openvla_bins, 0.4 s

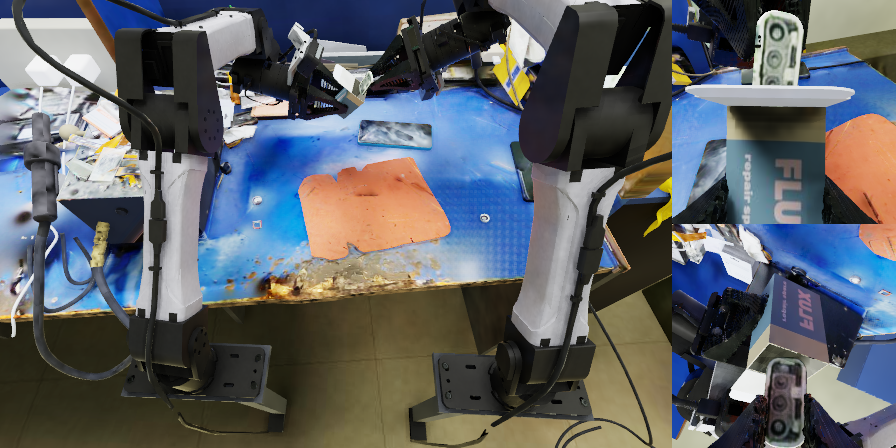R 66 -242 570, -86 26 44, 21 97 -15, 21. L 13 -224 620, 97 25 7, -20 88 -44, 37. Camera 562, -3 -53 -85

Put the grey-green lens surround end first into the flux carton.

126 130 134 128 127 128 38 128 128 128 128 128 128 93
